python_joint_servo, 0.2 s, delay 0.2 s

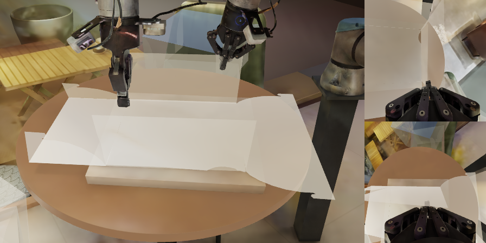R joints 108 -89 113 -122 -101 -67, 448 -70 182, 18 -14 -97, -98 6 -19, 0. L joints 66 -61 70 -95 -82 -20, 687 178 207, 1 14 -99, 7 99 14, 0. Camera 589 906 604, -3 -85 -52, -100 3 1
right.servo_j([1.891, -1.551, 1.974, -2.121, -1.768, -1.178])
right.gripper.move(0.000)
left.servo_j([1.147, -1.067, 1.220, -1.664, -1.439, -0.350])
left.gripper.move(0.000)

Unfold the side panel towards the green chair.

right.servo_j([1.814, -1.607, 2.007, -2.111, -1.744, -1.255])
left.servo_j([1.173, -1.066, 1.276, -1.727, -1.440, -0.321])
